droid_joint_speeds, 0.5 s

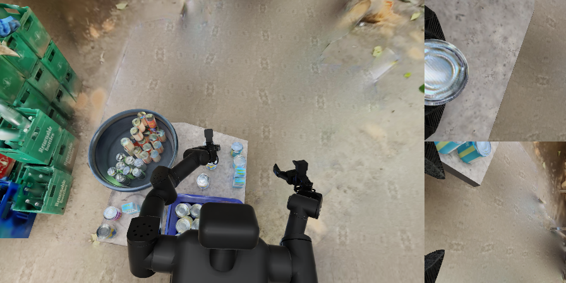R joints 8 -7 -18 -116 11 47 41, 475 -334 184, 77 22 -60, 26 -96 -1, 95. L joints -48 9 -67 -47 89 21 47, 582 85 41, 50 9 -86, 17 -98 0, 72. Camera 53 41 1378, 39 2 -92, 8 -100 2

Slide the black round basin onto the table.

[0.00, 0.00, 0.00, 0.00, 0.00, 0.00, 0.00, 0.00, 0.00, 0.00, 0.00, -0.01, 0.00, -0.01, 0.00, 0.00]
